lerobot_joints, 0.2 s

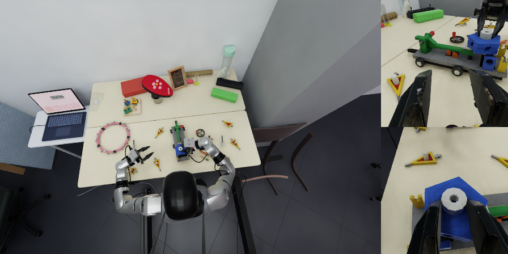R joints -42 -36 25 -6 19 35 66, 274 5 101, -1 87 -50, 100 1 1, 25. L joints -11 60 -4 13 -51 -7 -69, 276 187 121, 49 -86 -14, -87 -49 0, 37. Camera 45 -41 994, 38 -2 -93, -9 -100 -2
{"right_j1.pos": -42.3, "right_j2.pos": -35.6, "right_j3.pos": 25.0, "right_j4.pos": -6.2, "right_j5.pos": 19.1, "right_j6.pos": 35.2, "right_j7.pos": 65.9, "right_grip.pos": 30, "left_j1.pos": -10.6, "left_j2.pos": 60.1, "left_j3.pos": -3.5, "left_j4.pos": 12.7, "left_j5.pos": -51.4, "left_j6.pos": -6.8, "left_j7.pos": -68.9, "left_grip.pos": 46}

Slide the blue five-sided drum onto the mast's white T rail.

{"right_j1.pos": -42.2, "right_j2.pos": -35.6, "right_j3.pos": 24.9, "right_j4.pos": -6.2, "right_j5.pos": 19.2, "right_j6.pos": 35.2, "right_j7.pos": 65.9, "right_grip.pos": 0, "left_j1.pos": -10.6, "left_j2.pos": 60.1, "left_j3.pos": -3.5, "left_j4.pos": 12.7, "left_j5.pos": -51.4, "left_j6.pos": -6.8, "left_j7.pos": -68.9, "left_grip.pos": 46}
